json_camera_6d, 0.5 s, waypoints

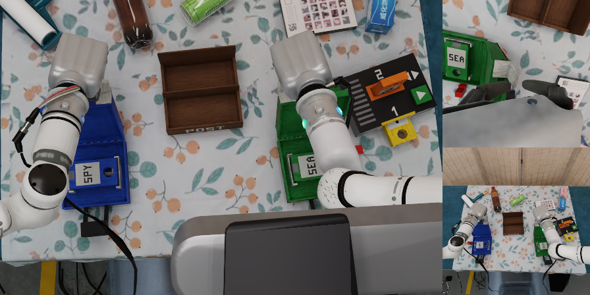R 119 -124 964, -1 19 98, -35 -92 17, 15, tips -9 83 126, -7 123 132, -14 92 79, -32 91 75, -51 96 71. L -219 -121 962, 0 19 98, 11 -98 19, 24, tips -3 73 134, -2 121 141, 8 87 85, 26 89 81, 44 95 78. Camera 1102, 0 -19 -98
{"right": {"position": [0.119, -0.124, 0.964], "rotation": [-0.935, 0.347, -0.077, -0.355, -0.919, 0.174], "gripper": 0.015, "thumb": [-0.009, 0.083, 0.126], "index": [-0.007, 0.123, 0.132], "middle": [-0.014, 0.092, 0.079], "ring": [-0.032, 0.091, 0.075], "little": [-0.051, 0.096, 0.071]}, "left": {"position": [-0.219, -0.121, 0.962], "rotation": [-0.994, -0.110, 0.022, 0.112, -0.976, 0.189], "gripper": 0.024, "thumb": [-0.003, 0.073, 0.134], "index": [-0.002, 0.121, 0.141], "middle": [0.008, 0.087, 0.085], "ring": [0.026, 0.089, 0.081], "little": [0.044, 0.095, 0.078]}}

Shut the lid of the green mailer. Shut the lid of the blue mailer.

{"right": {"position": [0.123, -0.092, 0.971], "rotation": [-0.921, 0.380, -0.085, -0.386, -0.919, 0.083], "gripper": 0.022, "thumb": [-0.009, 0.084, 0.125], "index": [-0.007, 0.122, 0.132], "middle": [-0.014, 0.092, 0.079], "ring": [-0.032, 0.091, 0.075], "little": [-0.051, 0.096, 0.071]}, "left": {"position": [-0.217, -0.090, 0.970], "rotation": [-0.989, -0.144, 0.034, 0.147, -0.984, 0.101], "gripper": 0.022, "thumb": [-0.003, 0.073, 0.134], "index": [-0.002, 0.121, 0.141], "middle": [0.008, 0.087, 0.085], "ring": [0.026, 0.089, 0.081], "little": [0.044, 0.095, 0.078]}}
